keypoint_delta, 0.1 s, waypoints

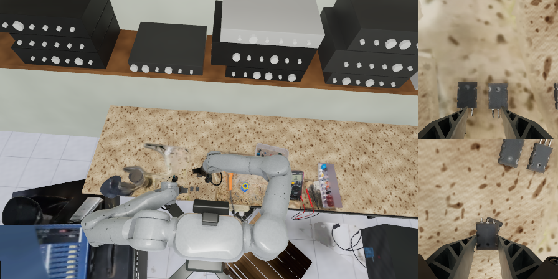R -17 1281 462, -30 95 9, -95 -28 -16, 18. L -152 1295 373, 2 94 34, 100 0 -6, 28. Camera 1324, 2 88 47, 100 -2 0

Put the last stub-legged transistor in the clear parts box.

R501480502495500494503501510 L483498493504499499495499500
